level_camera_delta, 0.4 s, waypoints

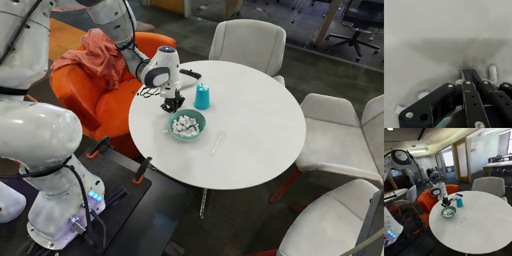R -87 741 722, 1 100 -2, 80 0 60, 6. Camera 756, 0 76 65, 100 0 0

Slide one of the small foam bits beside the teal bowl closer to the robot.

R492498497502498500496
